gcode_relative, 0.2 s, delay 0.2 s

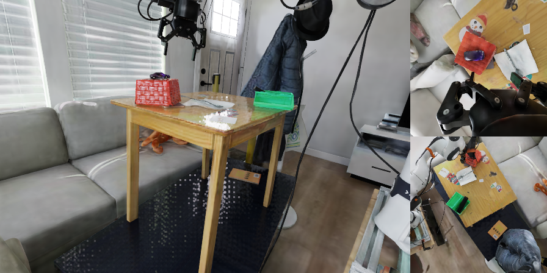R 664 220 159, 15 4 -99, -46 -88 -11, 88. Camera 79 701 146, 64 -70 -32, -72 -69 7

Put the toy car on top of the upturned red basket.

G91 G1 X-4.5 Y-1.4 Z2.0 A0.0 B-0.3 C0.1 S87.8
